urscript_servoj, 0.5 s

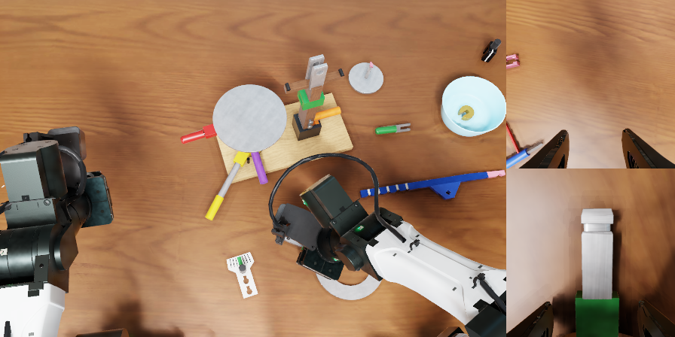R joints 39 88 36 -24 -8 -28, 199 -65 15, 11 26 -96, 92 -39 0, 49. L joints 6 55 51 -52 0 -2, 252 283 200, 56 8 -82, 14 -99 0, 33. Camera 35 35 898, 33 1 -94, 1 -100 0
servoj([0.6862, 1.5372, 0.6344, -0.4126, -0.1410, -0.4879]) # right
rq_move(119) # right
servoj([0.1087, 0.9599, 0.8851, -0.9088, -0.0014, -0.0386]) # left
rq_move(165) # left

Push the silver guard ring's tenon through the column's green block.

servoj([0.6863, 1.5389, 0.6356, -0.4137, -0.1416, -0.4872]) # right
rq_move(255) # right
rq_move(163) # left
